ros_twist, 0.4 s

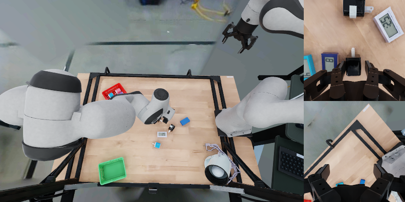R 296 -375 397, 0 0 -100, -70 -71 0, 85. L 25 -17 37, -3 0 -100, -85 52 2, 40. Camera -258 30 930, 41 -1 -91, 2 -100 2

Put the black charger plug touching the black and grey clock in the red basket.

right_twist: {linear: {x: 0.000, y: 0.000, z: 0.000}, angular: {x: 0.00, y: 0.00, z: 0.00}}
right_gripper: {position: 0.085}
left_twist: {linear: {x: 0.000, y: 0.001, z: 0.000}, angular: {x: -0.01, y: 0.01, z: -0.02}}
left_gripper: {position: 0.036}
